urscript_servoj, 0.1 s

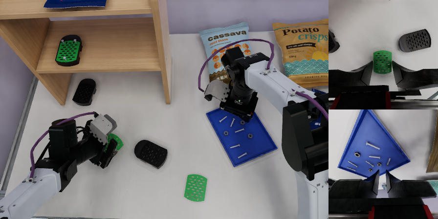R joints 19 128 99 -62 -1 -50, 384 -197 35, -1 0 -100, 93 -36 -1, 20. L joints -2 71 23 1 25 29, 279 238 46, 61 -45 -65, -64 -77 -7, 60. Camera -14 -12 852, 46 9 -88, 4 -100 -8
servoj([0.3384, 2.2273, 1.7236, -1.0853, -0.0096, -0.8674]) # right
rq_move(198) # right
servoj([-0.0381, 1.2399, 0.3977, 0.0246, 0.4392, 0.5109]) # left
rq_move(81) # left

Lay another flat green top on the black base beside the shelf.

servoj([0.3065, 2.2732, 1.8110, -1.1316, -0.0020, -0.7346]) # right
rq_move(196) # right
servoj([-0.0415, 1.2226, 0.3994, 0.0590, 0.4340, 0.5016]) # left
rq_move(200) # left
